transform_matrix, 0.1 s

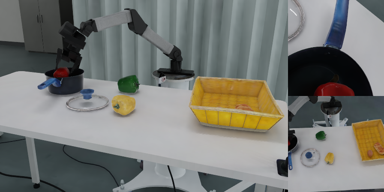R 449 -442 75, 74 -9 -67, 29 -85 44, 58. Camera 1599 301 441, -90 -27 -34, -29 96 0
matrix: 0.609 0.288 0.739 0.449 0.517 -0.851 -0.094 -0.442 0.601 0.439 -0.667 0.075; gripper: 0.058

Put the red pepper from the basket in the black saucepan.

matrix: 0.574 0.237 0.783 0.454 0.566 -0.807 -0.170 -0.454 0.591 0.541 -0.598 0.098; gripper: 0.050
